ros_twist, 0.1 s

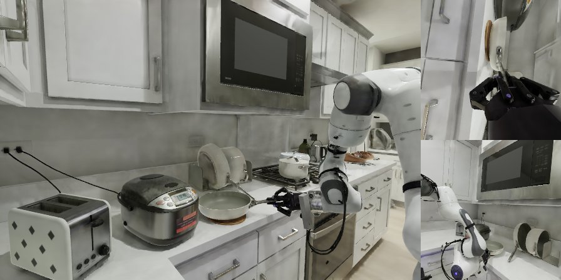R 555 -193 77, 91 37 -20, 17 11 98, 12. Camera 1 592 440, 79 -61 -9, -62 -79 1

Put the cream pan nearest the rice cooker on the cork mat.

twist: {linear: {x: -0.004, y: 0.000, z: -0.020}, angular: {x: -0.02, y: -0.01, z: 0.02}}
gripper: {position: 0.000}
